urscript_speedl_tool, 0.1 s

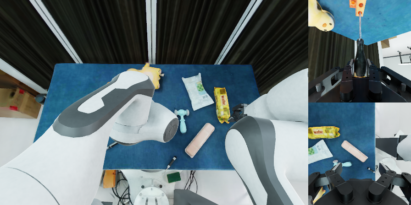R 266 532 112, 0 100 -2, -7 -2 -100, 85. L -152 582 296, -62 50 60, -70 0 -72, 28. Camera 833, 1 92 39, 100 -2 0

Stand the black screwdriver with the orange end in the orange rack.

speedl(in_tool([0.000, 0.000, 0.000, 0.00, 0.00, 0.00]), a=5) # right
rq_move(0) # right
speedl(in_tool([0.093, 0.005, 0.053, 0.00, 0.00, 0.00]), a=5) # left
rq_move(254) # left
